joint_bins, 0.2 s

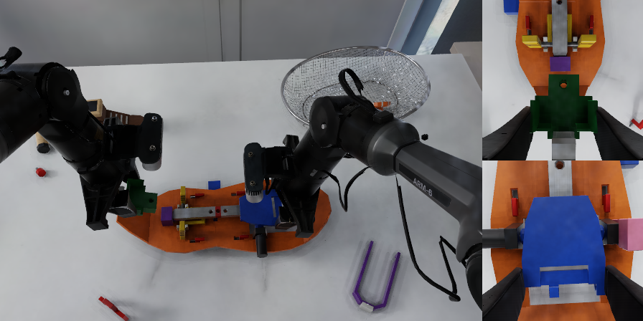R joints 24 121 -88 18 57 -78, 383 -81 66, 1 26 -97, 100 1 1, 66. L joints -18 112 -89 -12 68 74, 373 149 131, 1 -19 -98, -100 -2 0, 51. Camera 83 -6 643, 56 -2 -83, -3 -100 0

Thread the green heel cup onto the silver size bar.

127 128 128 128 128 127 64 128 128 128 128 128 128 23
